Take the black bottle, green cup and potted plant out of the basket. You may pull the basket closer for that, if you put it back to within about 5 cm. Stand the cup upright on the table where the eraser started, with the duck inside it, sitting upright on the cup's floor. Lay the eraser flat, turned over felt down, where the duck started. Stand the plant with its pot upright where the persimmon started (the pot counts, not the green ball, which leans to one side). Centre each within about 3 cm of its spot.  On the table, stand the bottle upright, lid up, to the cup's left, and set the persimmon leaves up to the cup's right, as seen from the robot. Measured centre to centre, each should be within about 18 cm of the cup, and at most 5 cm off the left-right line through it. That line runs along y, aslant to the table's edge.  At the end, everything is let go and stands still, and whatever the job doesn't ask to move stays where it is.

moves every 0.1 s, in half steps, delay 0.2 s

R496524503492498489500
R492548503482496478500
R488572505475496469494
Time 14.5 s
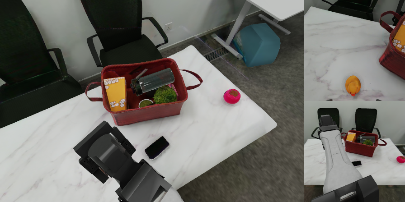C559 R464636285445567550566499575074

R495596502467494459494
R504604493464494455494
R505598489464492455500
R506588488467492459500
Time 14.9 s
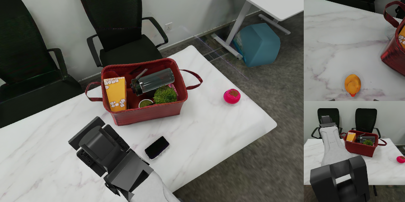C559 R460643288452577543566498575066

R509578487470492462500
R510568485472492468500
R514550482479494476500
R511544483480494478500
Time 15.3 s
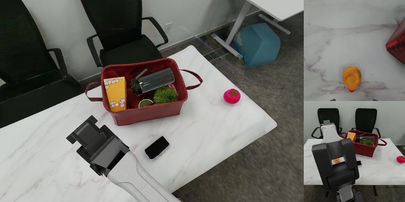C559 R459654289465588532564497577063

R511540483481494479500
R507542486481494479500
R508544484481494479500
R509544482480494481500
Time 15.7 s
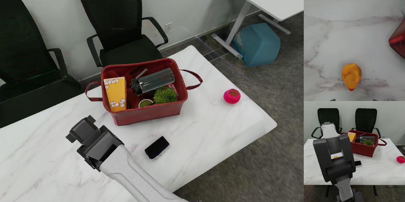C559 R459658289471592527563497578063

R509542482482494482500
R509540482482494482500
R509534482483496485500
R509528482487496487500
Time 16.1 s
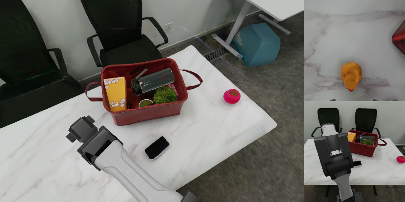C559 R459662289476594523562497578063

R509524482488496489500
R509522482488496489500
R506522483489496490500
R506522483489496490500
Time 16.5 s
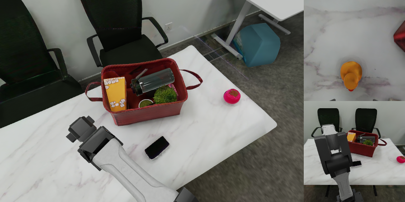C559 R459663289478595521562497578063

R508524484489496490500
R506524483489496490500
R506522483489496490500
R508522484489496490500
R506524483489496490500
R508524484489496490500
R508524484489496490500
R508524484489496490500
R506524483489496490500
R506524483489496490500
R506520483488496492500
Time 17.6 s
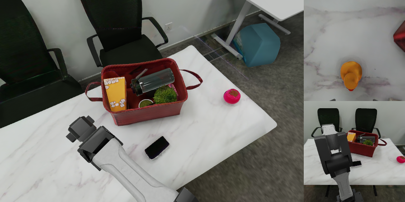C559 R459663289478595521562497578063

R505514485492496494500
R505514487492496494500
R505514487492496494500
R505514487492496494500
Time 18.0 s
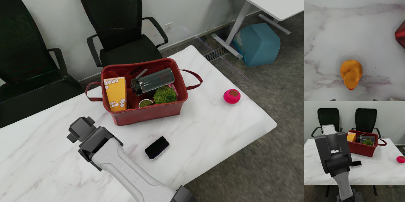C559 R460664289480596520562497579063

R502512487492496494500
R502514487491498495500
R502514487493498496500
R503514486493498496500
R505514487494498495500
R496532491484498483500
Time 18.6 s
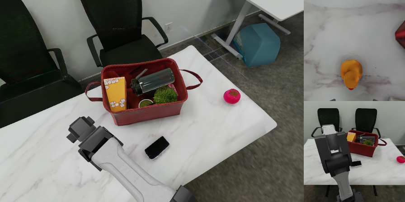C559 R460664289480596520562497579063

R487550495475498474500
R483566498472498468500
R494574490471498465500
R508550479476498472500
R513538479481498479500
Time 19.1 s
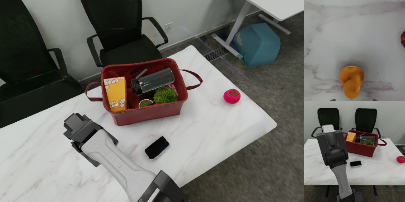C559 R456670292488598512561498579063

R514532480486500484500
R511536483488500485500
R507534486488500487500
R507532486490500488500
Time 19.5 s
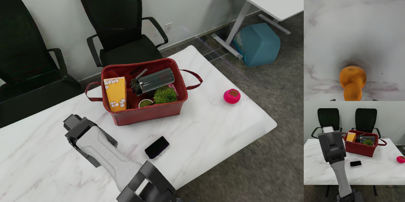C559 R456676291496600506560498580063

R506528488491500491500
R505528487491500491500
R505532487491500491500
R506536488492500489500
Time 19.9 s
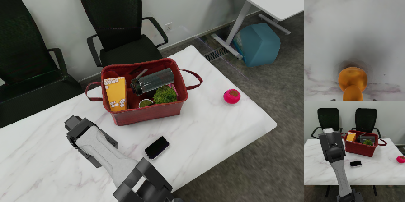C559 R456679290499600503560498580063

R504532488493500492500
R504526488493500492500
R503522490495500493500
R503520490495500493500
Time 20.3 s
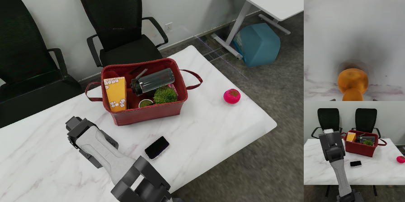C559 R457681290500600502560498580063

R503518490494500495500
R503518490496500496500
R503516490496500496500
R503518490496500496500
R503516490496500496500
R503516490496500496500
R503518490496500496500
R503518490496500496500
R503518490496500496500
R503518490496500496500
R503518490496500496500
R503516490496500496500
R504516493496500496500
R504512493
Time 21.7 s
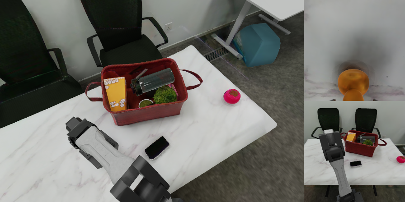C559 R457682290501600501560498580063

R504508496
R504506496
R504506496
R504506496
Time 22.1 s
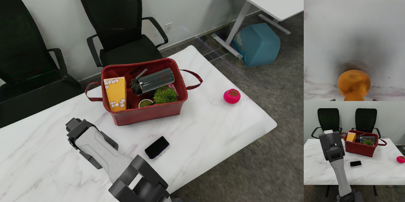C559 R457683289502600500560499580063

R504506496
R504506496
R504506496
R504506496
R504504496
R502502496
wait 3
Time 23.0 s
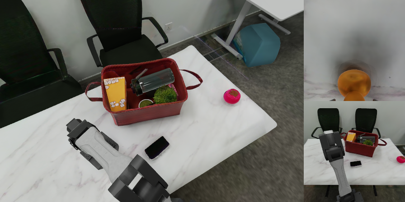C559 R457683289503600500560499580063

R500500500500502500495
R500500500500502500495
R500500500500502500490
R500500500500500500490
R500500500500500500490
R500500500500500500490
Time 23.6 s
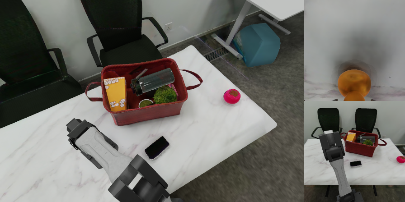C559 R457684289503600500560499580050

R500500500500500500490
R500500500500500500490
R500500500500500500490
R500500500500500500490
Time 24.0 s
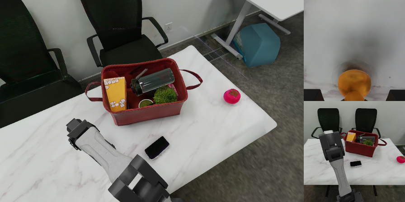C559 R457684289503600500560499580032

R500500500500500500490
R500500500500500500495
R500500500500500500495
R498458495500500500495
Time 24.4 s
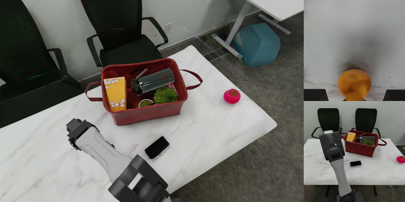C559 R457684289503600499560499580025

R496416491500500500505
R480412468
R466426443
R471454425
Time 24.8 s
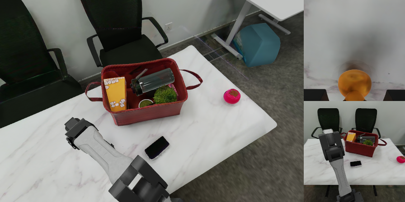C559 R456679288503600499560499580025

R470464418
R467466423
R464468426503508504500
R475468447503508504500
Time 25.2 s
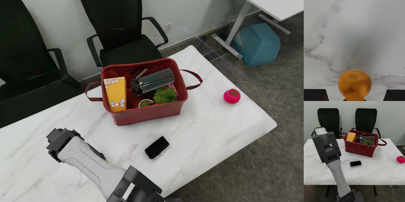C559 R450676277505600498558498582025

R475468447504506504500
R471470443504506506500
R463470432504506506500
R469470446504506506500
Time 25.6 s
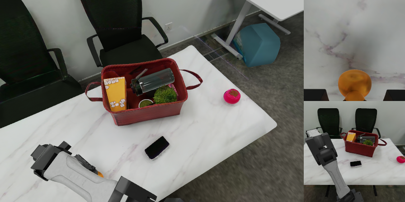C559 R444676267506600499558498581025

R469482451504506506500
R471492460504506506500
R476494472504506506500
R481508484502504505500
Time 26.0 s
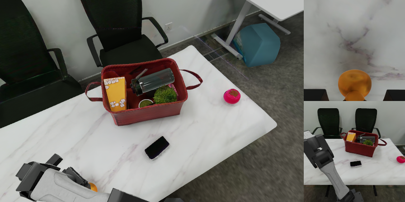C559 R440676256506600499558498581025

R484520492502504505500
R487526500502504505500
R488528501
R486522502502502505500
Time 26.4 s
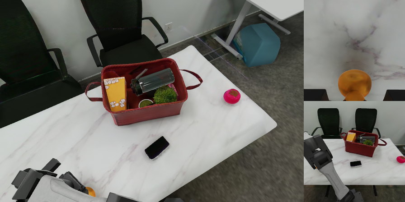C559 R439677253506600499559497581025

R485520503502500505500
R487518504502500505500
R489520504502500505500
R490520502
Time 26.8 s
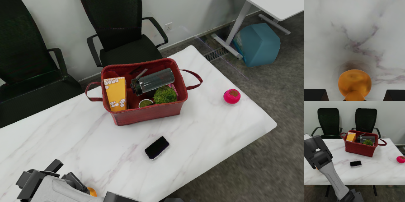C559 R439681253506600499560497580025

R490514502
R487506503502500505500
R487504503502500505500
R487504503502500505500
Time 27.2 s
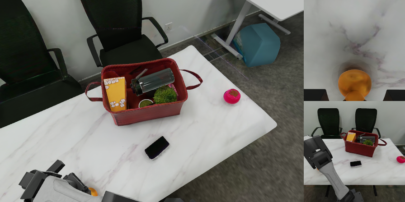C559 R439684253506600499560497580025

R487504503502500505500
R487504503502500505500
R487504503502500505500
R487504503502500505500
R487504503502500505500
R489504504502500505500
R489504504502500505500
R493502501501500503490
R497500501
R497500501501500503535
R497502501501500503536
R497498501500500500525
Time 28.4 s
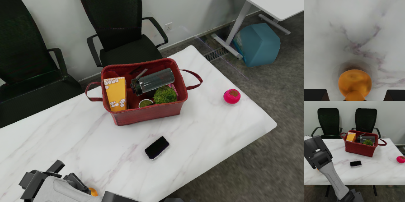C559 R439684253506600499560497580028

R505492498
R510492498
R510488498
R510488498
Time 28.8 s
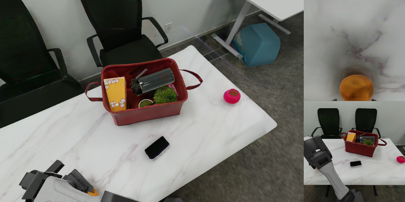C559 R437685253504600500560498580059

R510488498
R511454496499500497500
R513420497500500500500
R522404505501494498500
R535396511500488496500
R564414524499474488500
R587430537499462484500
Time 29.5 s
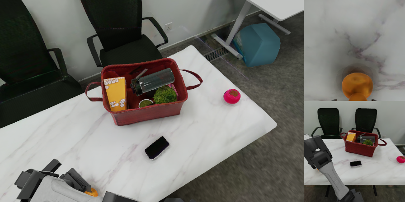C559 R436681254502600500560498580059

R603444550500454482505
R611450559501450480505
R614456562503446481505
R611460563504442479500
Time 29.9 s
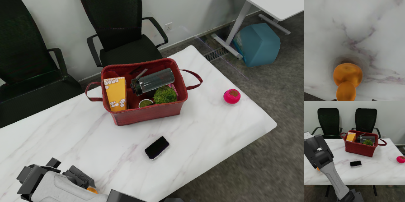C559 R443677257507600499547498588062

R608462566505442480500
R602464568507442481500
R600462569506442483505
R597462569505442485505
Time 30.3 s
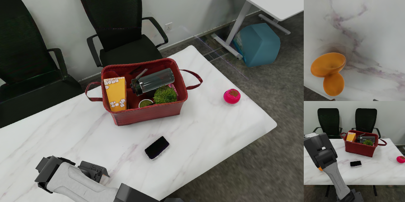C559 R456678264516599500524496597064

R591462573507442486500
R586464573507442486500
R585466572509442487500
R583468571506442488500
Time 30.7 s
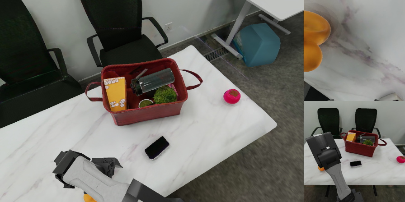C559 R470679272524597503500497600069

R584468574507440486500
R583468576507440486500
R560466559507454490500
R552464556507456490500
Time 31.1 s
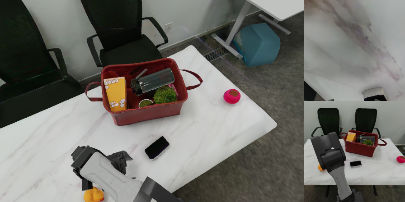C559 R483680279529595509475499597069

R547466553509458491500
R555468550507460490500
R545466540507470490500
R537464537506472492505
